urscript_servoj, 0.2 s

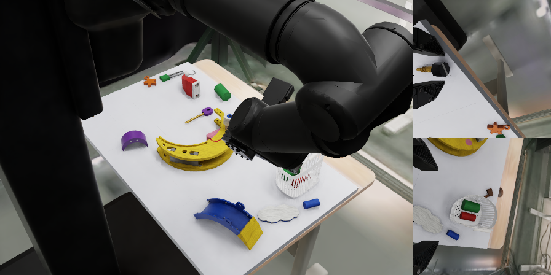R joints -46 -86 115 -135 -69 -6 -42, 242 -262 176, 55 15 -82, 26 -97 -1, 108. L joints 1 79 -93 -94 148 -14 -32, 59 410 29, 46 -30 -84, 74 -40 54, 44. Camera -320 -720 898, 45 58 -68, 79 -61 0
servoj([-0.8000, -1.5060, 2.0119, -2.3491, -1.2013, -0.1040, -0.7348]) # right
rq_move(0) # right
servoj([0.0122, 1.3835, -1.6162, -1.6427, 2.5776, -0.2476, -0.5522]) # left
rq_move(151) # left

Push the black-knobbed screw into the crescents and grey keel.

servoj([0.0082, 1.3792, -1.6133, -1.6371, 2.5784, -0.2439, -0.5510]) # left
rq_move(152) # left
